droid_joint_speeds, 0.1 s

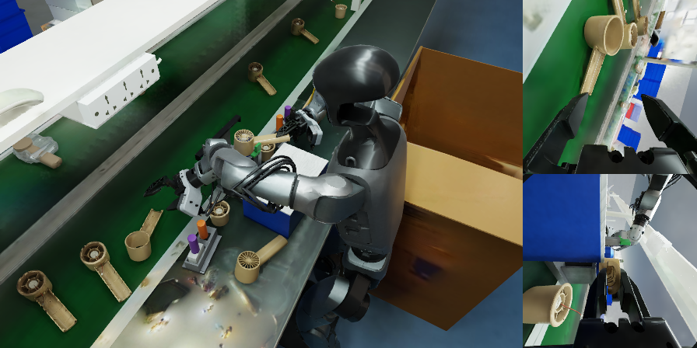R joints -34 -57 20 26 -85 -67 -60, 254 -125 117, 25 97 3, -5 -2 100, 12. L joints -105 31 -109 36 85 -63 -45, 420 204 89, 63 60 -50, 36 35 87, 76. Camera -78 568 801, 33 -59 -74, -87 -48 0

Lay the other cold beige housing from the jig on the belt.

[-0.03, 0.01, 0.01, 0.03, -0.06, -0.02, -0.05, 1.00, -0.12, 0.28, 0.34, -0.28, -0.62, -0.04, -0.34, 0.13]
